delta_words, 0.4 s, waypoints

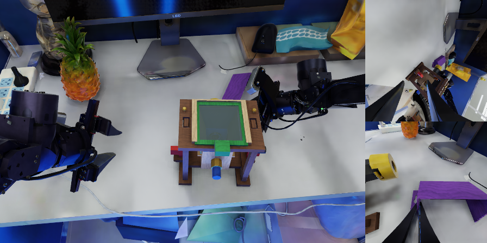R 158 574 477, -77 56 33, 39 0 92, 3. L -138 479 308, 46 71 54, 27 -69 68, 45. Camera 607, 0 80 61, 100 0 0

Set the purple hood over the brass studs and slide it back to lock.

R right 6 up 155 away 9 cw 21 close 3 L right 1 up 2 tipright 1 open 1
